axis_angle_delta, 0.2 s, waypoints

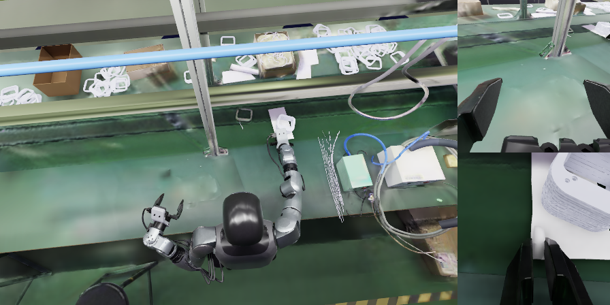R 461 -220 13, 75 4 -67, 11 -99 6, 9. L 160 281 152, 90 -36 -24, -36 -93 5, 82. Camera 0 44 1108, 34 -1 -94, -6 -100 -1

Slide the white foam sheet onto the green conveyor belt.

right position: 0.0 -1.0 0.1; rotation: -0.29 -0.50 -0.82 1.0; gripper: 0.0
left position: 0.0 0.0 0.0
